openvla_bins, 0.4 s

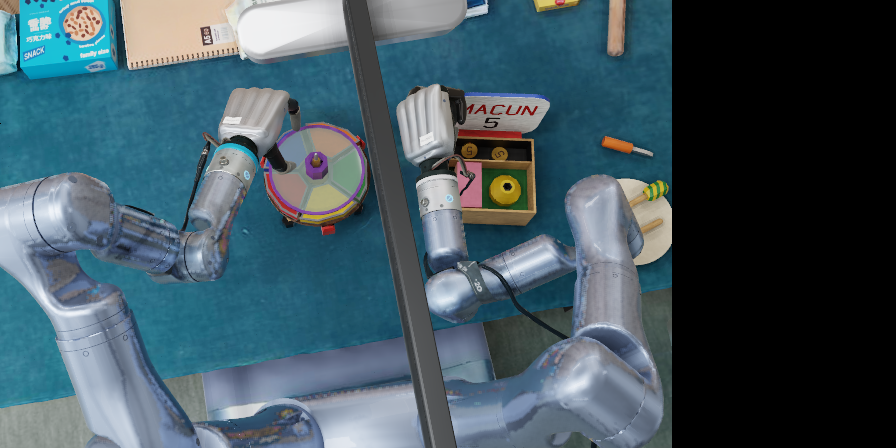R 164 -166 1129, 36 -21 91, -46 -89 -3, 47, tips -11 97 126, -23 132 147, -29 85 92, -45 83 82, -60 78 70. L -63 -114 1078, 48 29 82, 12 -96 27, 51, tips -1 88 124, 15 129 146, 19 66 66, 34 65 59, 50 71 53. Camera 1221, 0 -29 -96

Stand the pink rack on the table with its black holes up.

146 158 138 121 87 61 142 128 128 128 128 128 128 128 128 128 128 128 128 128 128 128 128 128 128 128 128 128 149 128 128 128 128 128 128 128 128 128 128 128 128 128 128 128
